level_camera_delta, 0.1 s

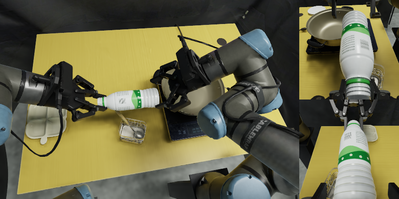R 58 502 258, -76 64 -12, -17 -1 99, 88. L -103 520 230, 75 65 12, 16 0 -99, 35. Camera 762, 8 90 43, 100 -9 0

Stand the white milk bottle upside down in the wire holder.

R483516495500500500500 L500500500500500500465
